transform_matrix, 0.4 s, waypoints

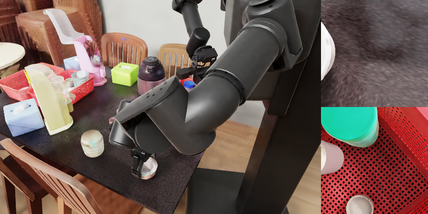R 110 -188 104, -1 0 -100, 50 -87 0, 62. L 302 220 47, -1 0 -100, -34 -94 0, 85. Camera 169 759 700, 12 -81 -57, -99 -14 0
right matrix: 0.868 0.497 -0.008 0.110 0.497 -0.868 0.000 -0.188 -0.007 -0.004 -1.000 0.104; gripper: 0.062
left matrix: 0.941 -0.337 -0.007 0.302 -0.337 -0.941 0.005 0.220 -0.008 -0.002 -1.000 0.047; gripper: 0.085

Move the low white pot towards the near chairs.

right matrix: 0.869 0.495 -0.003 0.180 0.495 -0.869 0.001 -0.225 -0.002 -0.002 -1.000 0.098; gripper: 0.063
left matrix: 0.964 -0.268 -0.001 0.287 -0.268 -0.964 -0.003 0.125 -0.001 0.003 -1.000 0.052; gripper: 0.072
